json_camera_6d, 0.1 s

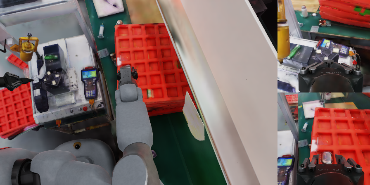R -56 -121 954, -5 -47 88, 100 -8 2, 43. L -552 -64 1002, 63 -12 77, 46 85 -25, 0. Camera 1168, 0 -28 -96
{"right": {"position": [-0.056, -0.121, 0.954], "rotation": [-0.058, -0.878, -0.475, 0.997, -0.077, 0.021], "gripper": 0.043}, "left": {"position": [-0.552, -0.064, 1.002], "rotation": [0.628, -0.508, -0.590, 0.459, 0.854, -0.246], "gripper": 0.000}}

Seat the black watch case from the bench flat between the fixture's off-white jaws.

{"right": {"position": [-0.051, -0.102, 0.926], "rotation": [-0.084, -0.884, -0.459, 0.993, -0.111, 0.031], "gripper": 0.060}, "left": {"position": [-0.552, -0.064, 1.002], "rotation": [0.628, -0.507, -0.590, 0.459, 0.854, -0.245], "gripper": 0.000}}
